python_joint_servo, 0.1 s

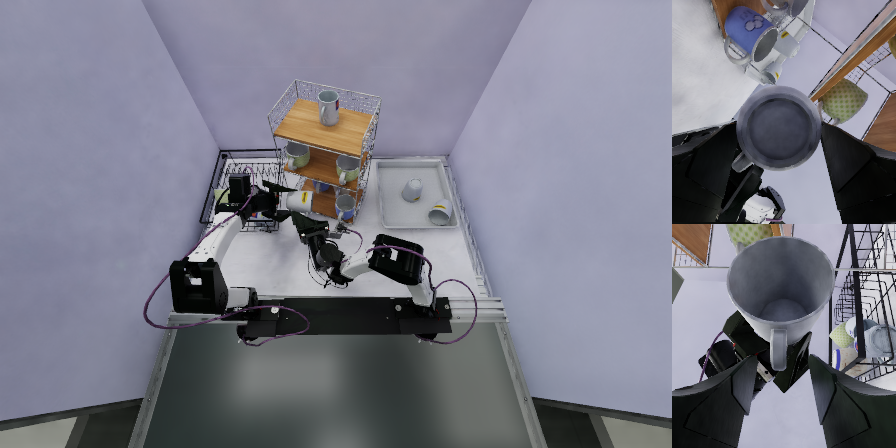R joints 71 116 54 78 54 79, 268 127 223, 95 28 16, 14 8 -99, 54. L joints -2 75 54 -20 41 -86, 331 152 234, 54 -66 -52, 62 -11 78, 76. Camera -181 -1 956, 50 0 -87, -1 -100 -1
right.servo_j([1.247, 2.022, 0.936, 1.354, 0.946, 1.385])
right.gripper.move(0.054)
left.servo_j([-0.040, 1.308, 0.939, -0.341, 0.714, -1.500])
left.gripper.move(0.076)

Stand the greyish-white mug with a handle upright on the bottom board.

right.servo_j([1.246, 2.022, 0.936, 1.354, 0.946, 1.385])
right.gripper.move(0.049)
left.gripper.move(0.035)
